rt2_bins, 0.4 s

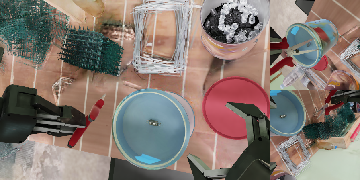R 248 -165 313, 36 70 -62, 88 -47 -1, 91. L 224 65 329, -11 -60 -79, 69 -62 38, 14. Camera 296 -152 703, 0 29 -96, 13 -95 -29

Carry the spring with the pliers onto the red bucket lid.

0 125 134 131 132 127 143 38 125 110 131 127 142 150 255
